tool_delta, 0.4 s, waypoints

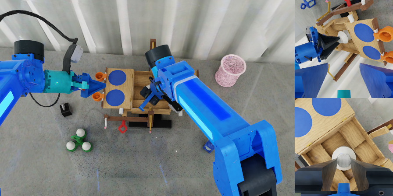R 22 687 354, -20 92 33, 63 -14 76, 27. L -137 591 318, 76 59 27, -64 61 46, 57. Camera 802, 1 91 42, 100 -1 0

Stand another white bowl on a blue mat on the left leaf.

R517505474479531442473 L495483525529511444512
